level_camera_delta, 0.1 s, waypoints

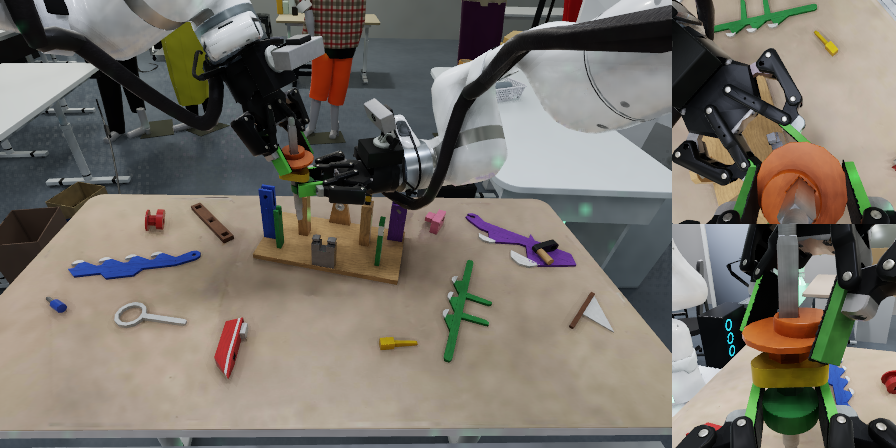R -49 327 541, -96 1 -28, -28 -3 96, 40. L -59 283 537, 45 87 -21, -48 4 -88, 60. Camera 557, 1 61 80, 100 -2 0

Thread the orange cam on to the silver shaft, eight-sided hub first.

R500500500500500501460 L500500500500500500460
